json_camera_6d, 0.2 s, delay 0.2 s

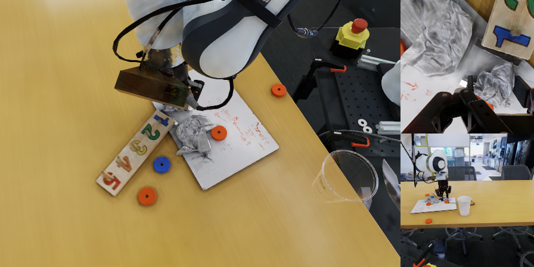R -59 -74 620, 1 46 89, -95 -28 16, 51. Camera 544, -1 -45 -89
{"arm": {"position": [-0.059, -0.074, 0.620], "rotation": [-0.320, 0.845, -0.428, -0.947, -0.278, 0.159], "gripper": 0.051}}

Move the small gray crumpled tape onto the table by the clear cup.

{"arm": {"position": [-0.048, -0.086, 0.569], "rotation": [-0.290, 0.854, -0.432, -0.957, -0.251, 0.146], "gripper": 0.011}}
